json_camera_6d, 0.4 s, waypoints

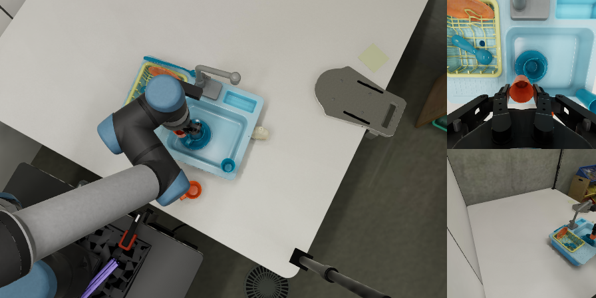R -121 -60 1044, -1 19 98, 93 36 -6, 38. Camera 1191, 0 -18 -98
{"arm": {"position": [-0.121, -0.060, 1.044], "rotation": [0.359, -0.916, 0.178, 0.933, 0.355, -0.056], "gripper": 0.038}}

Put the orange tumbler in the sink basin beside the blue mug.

{"arm": {"position": [-0.015, -0.028, 1.066], "rotation": [0.359, -0.916, 0.180, 0.933, 0.355, -0.056], "gripper": 0.000}}
